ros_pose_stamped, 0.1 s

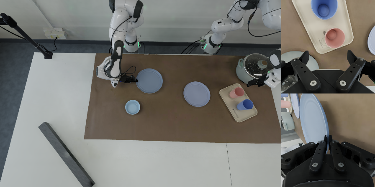R 453 -345 63, -4 81 -58, 1 -58 -81, 7. L 533 526 209, 1 -10 -100, 7 -99 10, 88. Camera 953 -294 1300, -30 -1 -95, -2 100 0
right_pose: {position: {x: 0.4531, y: -0.3445, z: 0.0625}, orientation: {x: -0.889, y: -0.014, z: 0.016, w: 0.457}}
right_gripper: {position: 0.0073}
left_pose: {position: {x: 0.5335, y: 0.5261, z: 0.2087}, orientation: {x: 0.998, y: 0.034, z: 0.001, w: 0.048}}
left_gripper: {position: 0.0876}

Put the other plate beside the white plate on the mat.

right_pose: {position: {x: 0.4786, y: -0.3027, z: 0.0594}, orientation: {x: -0.890, y: 0.009, z: -0.006, w: 0.457}}
right_gripper: {position: 0.0001}
left_pose: {position: {x: 0.5332, y: 0.5262, z: 0.2087}, orientation: {x: 0.998, y: 0.034, z: 0.001, w: 0.048}}
